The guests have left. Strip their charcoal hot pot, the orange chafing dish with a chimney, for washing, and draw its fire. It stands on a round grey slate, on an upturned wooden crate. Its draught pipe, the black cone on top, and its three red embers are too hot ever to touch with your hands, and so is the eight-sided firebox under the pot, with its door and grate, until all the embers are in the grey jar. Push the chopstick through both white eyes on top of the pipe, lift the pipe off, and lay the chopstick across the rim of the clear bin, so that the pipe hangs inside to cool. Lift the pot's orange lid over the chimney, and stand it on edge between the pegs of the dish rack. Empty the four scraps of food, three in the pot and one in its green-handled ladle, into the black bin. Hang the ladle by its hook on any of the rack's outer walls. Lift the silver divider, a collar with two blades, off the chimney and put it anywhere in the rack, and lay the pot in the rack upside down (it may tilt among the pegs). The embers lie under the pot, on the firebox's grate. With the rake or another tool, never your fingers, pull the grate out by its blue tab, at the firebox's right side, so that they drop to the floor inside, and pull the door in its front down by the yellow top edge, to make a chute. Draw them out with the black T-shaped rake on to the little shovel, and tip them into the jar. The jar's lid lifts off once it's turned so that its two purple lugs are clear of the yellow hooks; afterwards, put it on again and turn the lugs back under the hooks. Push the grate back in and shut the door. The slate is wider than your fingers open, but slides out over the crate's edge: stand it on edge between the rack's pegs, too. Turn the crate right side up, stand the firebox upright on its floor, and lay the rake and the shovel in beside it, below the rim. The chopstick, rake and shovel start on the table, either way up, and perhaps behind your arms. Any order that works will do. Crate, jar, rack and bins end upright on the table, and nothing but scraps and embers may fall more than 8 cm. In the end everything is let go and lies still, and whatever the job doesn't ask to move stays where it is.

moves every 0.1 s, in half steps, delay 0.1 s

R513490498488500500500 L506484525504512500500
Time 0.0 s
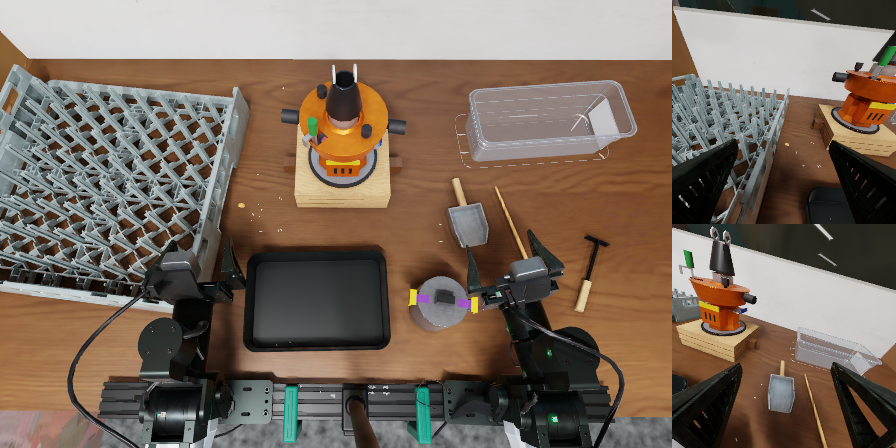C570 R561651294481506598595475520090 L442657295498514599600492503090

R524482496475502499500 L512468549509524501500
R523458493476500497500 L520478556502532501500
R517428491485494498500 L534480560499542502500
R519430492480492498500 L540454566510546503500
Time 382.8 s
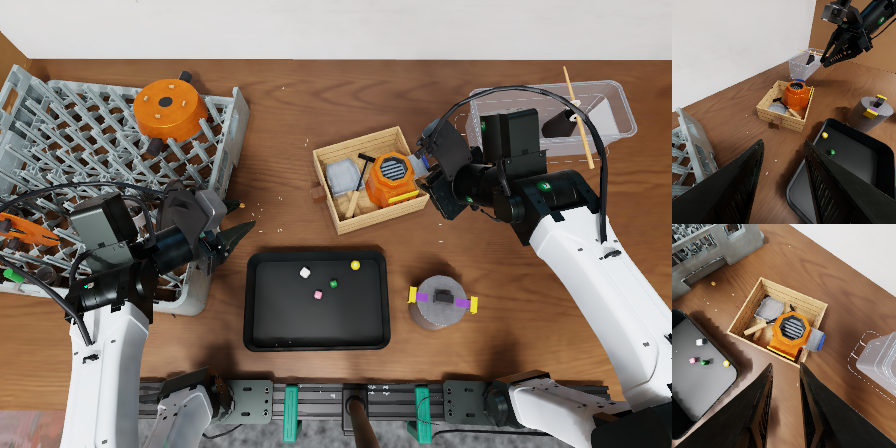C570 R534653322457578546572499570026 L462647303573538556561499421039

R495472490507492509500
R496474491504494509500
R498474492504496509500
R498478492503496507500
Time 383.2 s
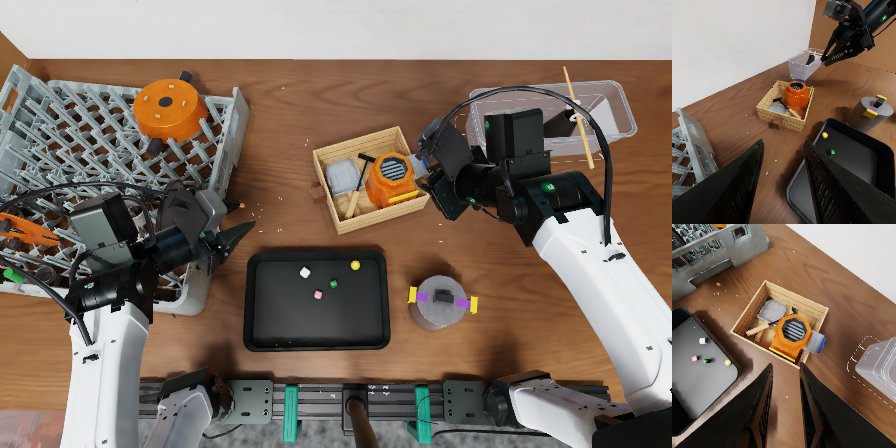C570 R534651321454577546570499572026 L462647303573538556561499421039

R498486496
R498494499
hold
hold
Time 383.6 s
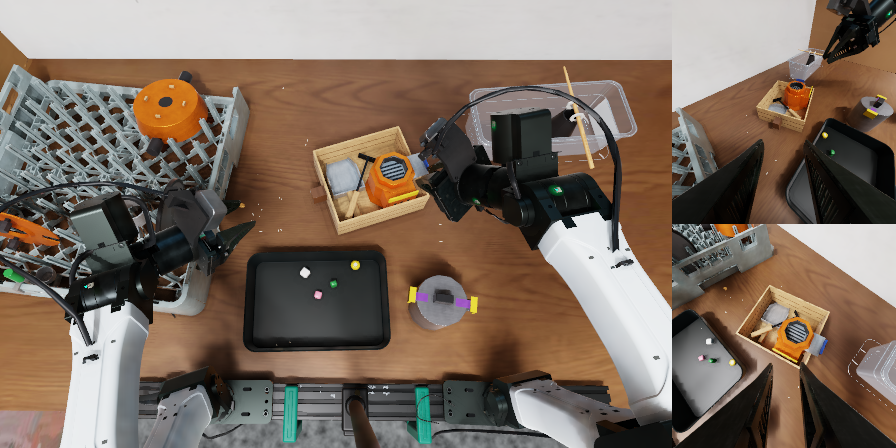C570 R533650321452575545568500573026 L462647303573538556561499421039

hold
hold
hold
hold
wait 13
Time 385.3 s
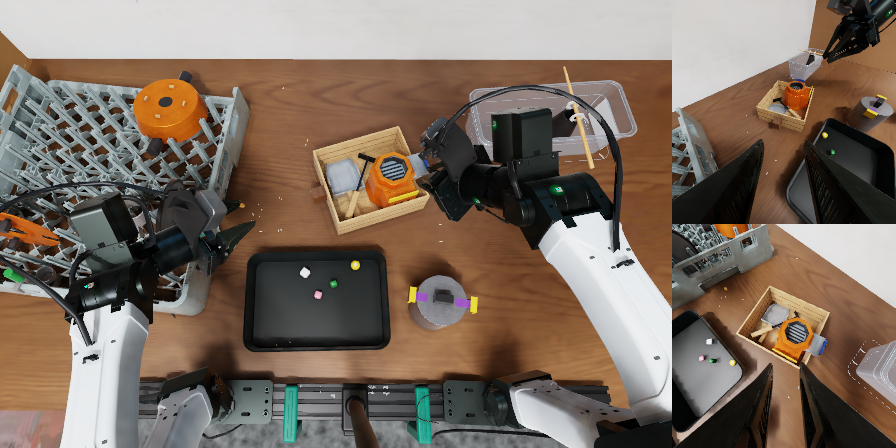C570 R533649321452575545568500573026 L462647303573538556561499421039

hold
hold
hold
hold
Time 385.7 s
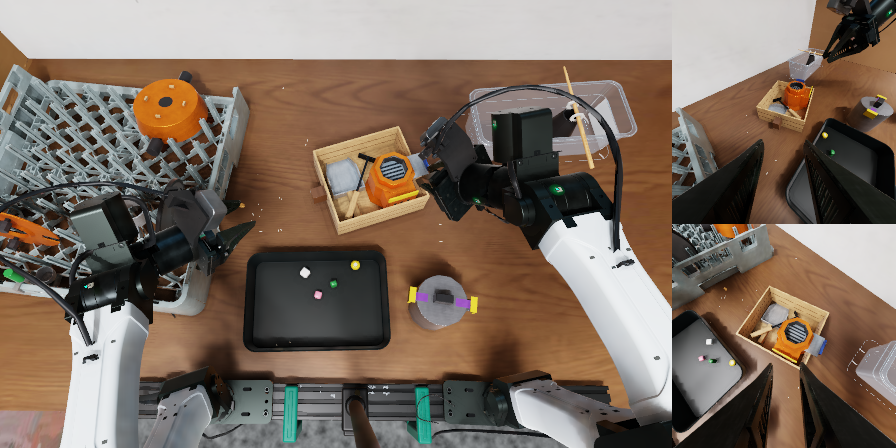C570 R533649321452575546568500573026 L462647303573538556561499421039

hold
hold
hold
hold
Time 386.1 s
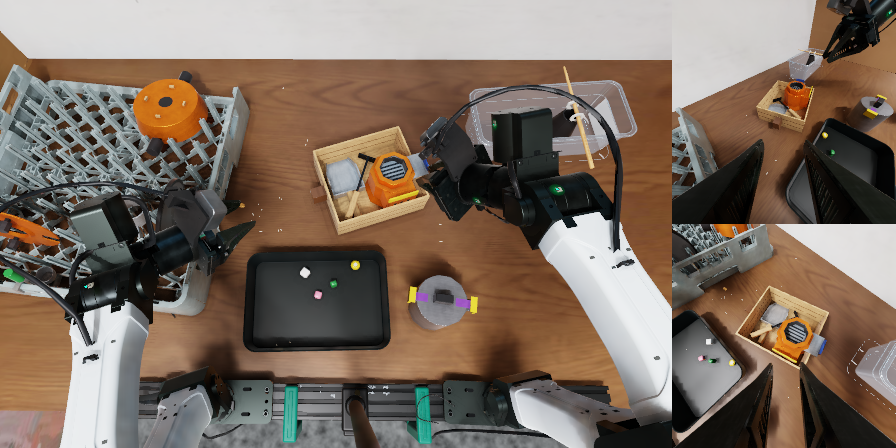C570 R533649321452575546569500573026 L462647303573538556561499421039

hold
hold
hold
hold
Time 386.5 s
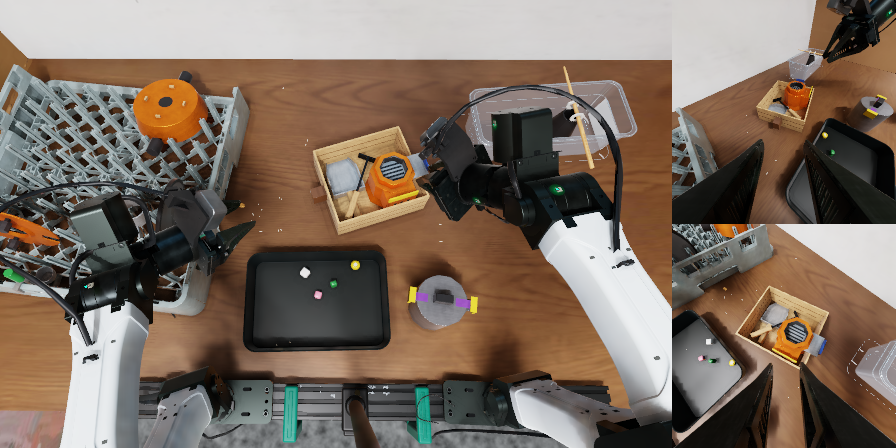C570 R533649321452575546569500573026 L462647303573538556561499421039

done
